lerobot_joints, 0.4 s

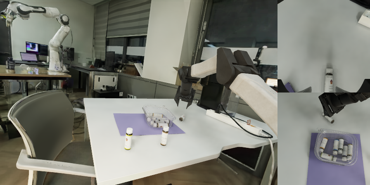R joints -8 153 136 -33 21 26, 620 -124 89, 56 -43 -71, -65 -76 -5, 50. Camera -80 371 307, 94 -28 -20, -26 -96 12
{"j1.pos": -7.5, "j2.pos": 152.5, "j3.pos": 136.0, "j4.pos": -32.9, "j5.pos": 20.6, "j6.pos": 26.4, "grip.pos": 68}

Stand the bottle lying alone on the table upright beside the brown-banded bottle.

{"j1.pos": -7.7, "j2.pos": 155.9, "j3.pos": 137.9, "j4.pos": -32.2, "j5.pos": 22.7, "j6.pos": 24.9, "grip.pos": 67}
